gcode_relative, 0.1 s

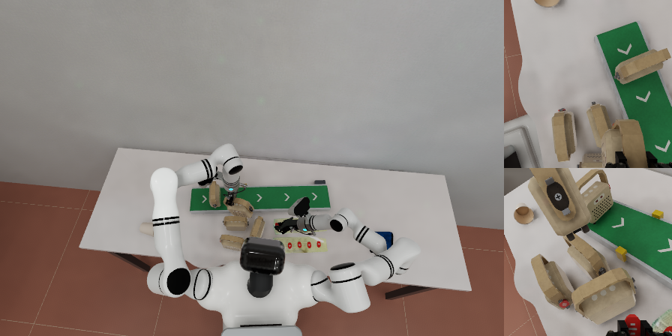R 286 -84 162, 20 60 -78, 72 -62 -30, 17. L 346 107 303, 2 7 -100, 95 -31 0, 22. Camera -120 2 1398, 49 2 -87, 1 -100 -2

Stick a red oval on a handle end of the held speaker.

T1 G91 G1 X1.4 Y3.4 Z9.6 A1.8 B-2.9 C1.8 S9.6
T2 G91 G1 X0.0 Y0.0 Z0.0 A0.0 B0.0 C0.0 S0.0
